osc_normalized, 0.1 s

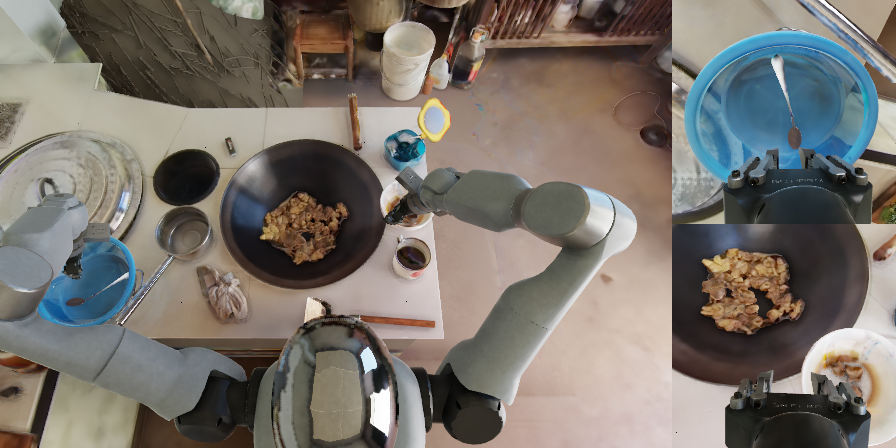R 507 -148 150, 25 29 -92, 75 -66 -1, 46. L 316 713 194, -12 40 -91, -96 -28 0, 25. Camera -12 -9 1210, 42 2 -91, 0 -100 -2

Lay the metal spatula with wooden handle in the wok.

[-0.080, 0.025, -0.023, 0.009, -0.017, 0.052, 0.10, 0.000, 0.000, 0.000, 0.000, 0.000, 0.000, 0.50]
